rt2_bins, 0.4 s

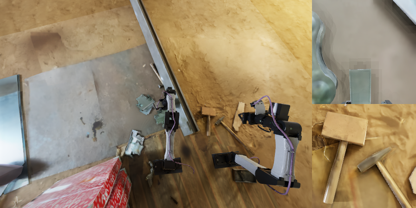R 271 -274 418, 45 0 -89, 0 -100 0, 90. L 458 239 59, -20 48 -86, 96 27 -8, 16. Camera 147 304 1204, 30 -3 -95, -10 -100 0

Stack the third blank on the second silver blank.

0 128 128 128 128 128 128 0 128 128 128 128 128 128 255
